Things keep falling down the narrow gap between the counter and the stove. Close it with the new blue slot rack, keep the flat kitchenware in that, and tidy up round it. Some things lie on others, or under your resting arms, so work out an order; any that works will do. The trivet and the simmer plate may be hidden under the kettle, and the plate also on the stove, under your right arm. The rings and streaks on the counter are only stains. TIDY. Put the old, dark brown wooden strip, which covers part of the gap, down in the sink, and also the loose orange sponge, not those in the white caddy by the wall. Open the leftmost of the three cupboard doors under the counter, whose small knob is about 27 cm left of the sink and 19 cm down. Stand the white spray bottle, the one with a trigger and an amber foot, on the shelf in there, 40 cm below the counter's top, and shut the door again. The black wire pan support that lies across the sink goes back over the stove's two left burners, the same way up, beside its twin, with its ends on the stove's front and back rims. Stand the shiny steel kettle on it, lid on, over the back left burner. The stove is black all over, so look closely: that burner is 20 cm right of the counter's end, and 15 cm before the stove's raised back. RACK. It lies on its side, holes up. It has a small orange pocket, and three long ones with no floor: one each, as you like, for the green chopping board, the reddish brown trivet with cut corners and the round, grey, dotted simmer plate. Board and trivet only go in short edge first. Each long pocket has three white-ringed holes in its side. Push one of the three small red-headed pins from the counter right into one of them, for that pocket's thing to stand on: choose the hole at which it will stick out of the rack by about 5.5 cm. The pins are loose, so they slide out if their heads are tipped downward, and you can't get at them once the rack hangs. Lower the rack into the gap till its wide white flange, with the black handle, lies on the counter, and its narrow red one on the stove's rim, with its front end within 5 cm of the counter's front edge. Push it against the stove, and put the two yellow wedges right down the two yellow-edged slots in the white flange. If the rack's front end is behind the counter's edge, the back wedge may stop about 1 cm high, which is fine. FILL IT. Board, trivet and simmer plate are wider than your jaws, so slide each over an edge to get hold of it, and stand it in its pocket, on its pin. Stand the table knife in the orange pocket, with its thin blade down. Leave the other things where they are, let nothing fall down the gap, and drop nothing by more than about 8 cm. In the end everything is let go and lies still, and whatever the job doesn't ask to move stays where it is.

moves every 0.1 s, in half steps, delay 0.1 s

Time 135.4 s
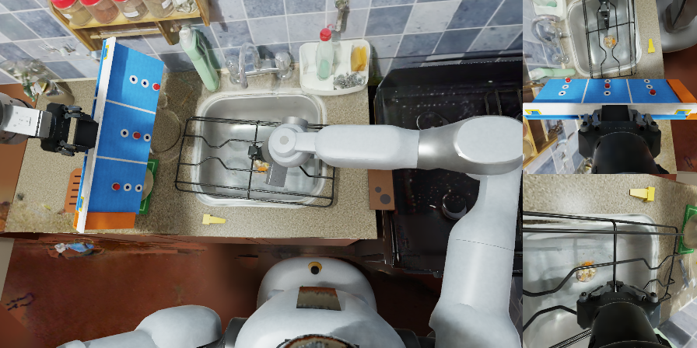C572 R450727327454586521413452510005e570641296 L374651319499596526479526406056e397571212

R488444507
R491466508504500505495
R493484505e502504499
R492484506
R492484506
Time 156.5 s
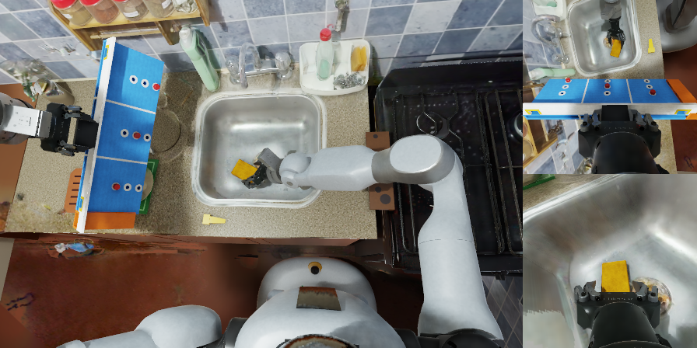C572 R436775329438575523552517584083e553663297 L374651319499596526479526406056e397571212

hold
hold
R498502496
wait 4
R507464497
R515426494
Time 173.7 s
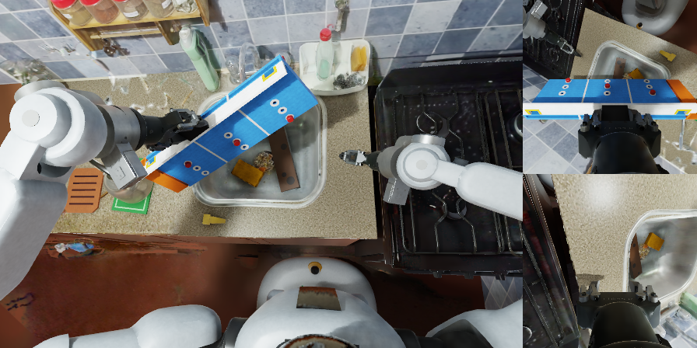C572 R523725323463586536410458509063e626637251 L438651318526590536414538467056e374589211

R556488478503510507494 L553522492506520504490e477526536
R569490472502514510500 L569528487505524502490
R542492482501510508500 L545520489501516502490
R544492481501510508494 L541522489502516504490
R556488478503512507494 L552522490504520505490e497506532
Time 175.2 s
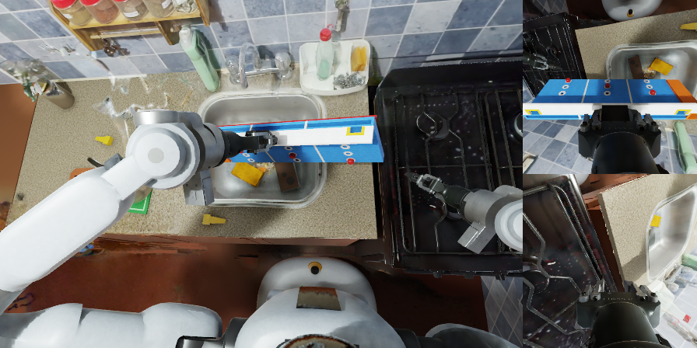C572 R564720305460574554427439529041e631655185 L473662315536586537407531519056e374592231

R549496483504512505493 L532522488500516504490e505504531
R561494475506514508494 L544524490504522505490e509504540
R571496469505518511500 L552528484503524503490
R549496483502514505500 L533522486499516503490
R551498482502514505494 L529524487500516504490
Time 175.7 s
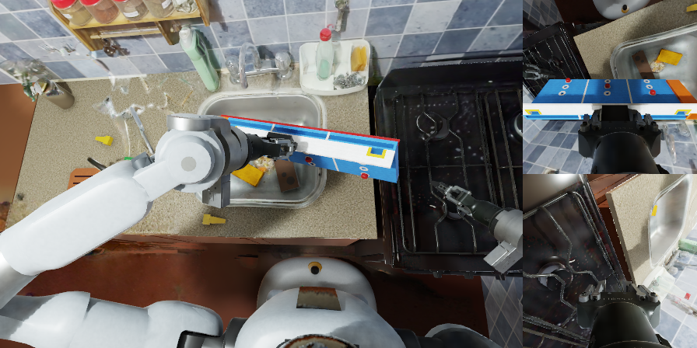C572 R576719299462570561434433535036e622660165 L482666313539585535410528534056e376591238

R559496474506514508494 L540524491504522505490
R575498467506518508495 L548530485504524505490
R551498477502512505500e471480458 L529524487499516503490
R551498477504514505500e473468464 L528524490499516503490
R561500469505516507500 L537524495503520503490
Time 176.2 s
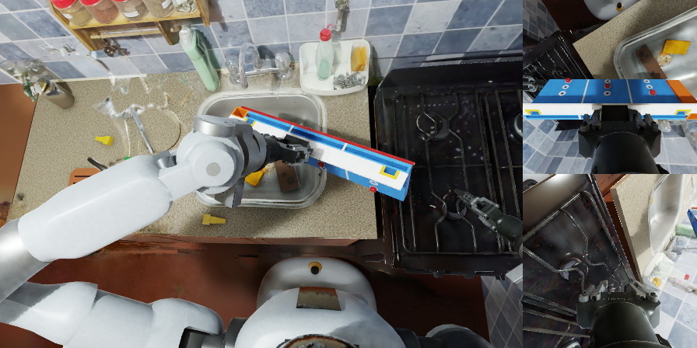C572 R588718293464564568442427537029e613659153 L491669313543584534416523549056e380591245

R575502463504518509500 L544530490502524505490
R551502477502512505500e478470475 L527524488500516504490
R551502477504514505500e481458478 L526522491499514503490
R557504466505514507500 L535524495503520503490
R576504460506518508500 L541530493503524503490
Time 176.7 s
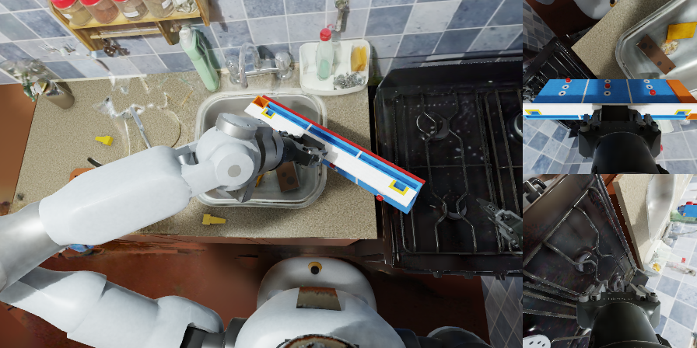C572 R601717286468558575452422540029e605654145 L500673313546583531425518564056e383591252

R551502473502514505500e479478483 L525524491499516503490
R550502476504514505500e483472486 L525524491499516503490e525488517
R557504466506514508500 L533526496503520503490e531486521
R573510457506518508500 L535530495502522504490
R551506471504514505500 L522524495499514503490
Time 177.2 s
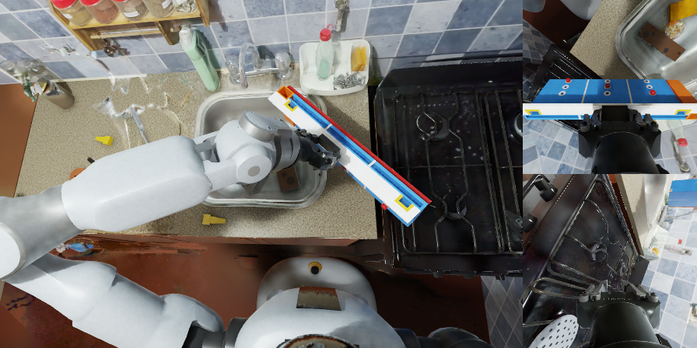C572 R616718277475552582463417541029e598650139 L509677314551582526439513578056e389590259

R547504473505514507500e488480492 L523524497499514503490
R556504469508516509500e490476491 L531528497502522504490e535486520
R572516455506520508500 L535532495502524504490e544480520
R550510469502514505500 L517522499501514502490
R549510472505512507500 L518524501501514502490
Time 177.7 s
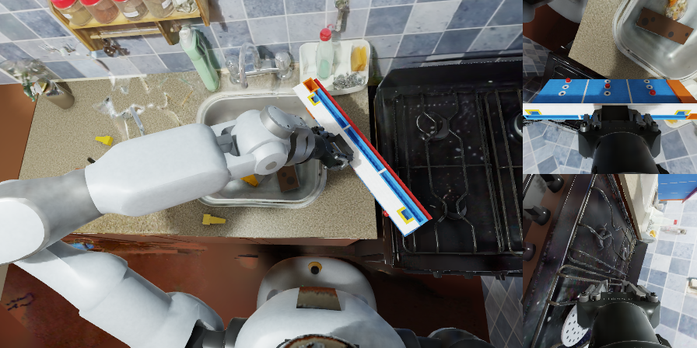C572 R627719271481546587473413540029e594649137 L515681314554582521451510587056e395589264

R558510468508516508500e497494497 L528530499502520504490e537490521
R573518457508520509500e497490497 L534532498501522502490e549484522
R545516469504512505500 L518524501501512502490
R545522474503514507500 L517526504499512503490
R554522474508518509500 L527532501502522504490
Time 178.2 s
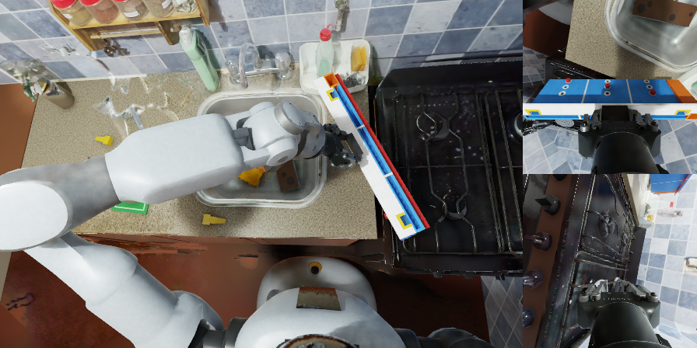C572 R638722265488539592483408537029e594649136 L522685316556581516465505594056e402589268

R567532464509520511500e511506506 L532534503501524502490e551494526
R545522474505512507500e517490510 L520522500498514501490e543484508
R539534480503512507500 L515526504500512504490
R544538485508516509500 L522530506502518504490
R545542483507516510500e522516516 L525534502499518503490
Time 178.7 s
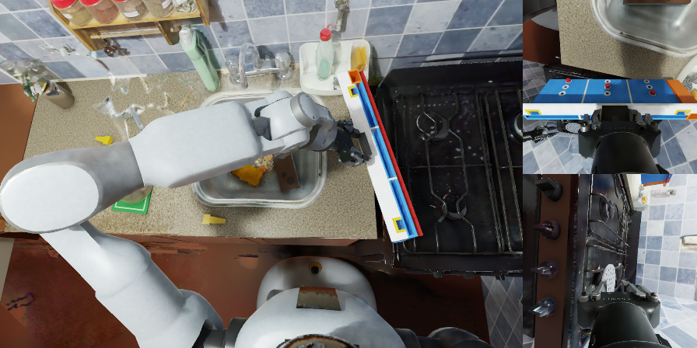C572 R650729259498531595496405531029e596652138 L529691317557581508483502599056e410589273

R540534487506512508500e528502518 L519528505498514501490
R522524490502506504500 L512518501498508501490
R511510495 L511522500499508503490
R504500500e512486508 L514526498499512503490
Re515482509 L514526498499510503490
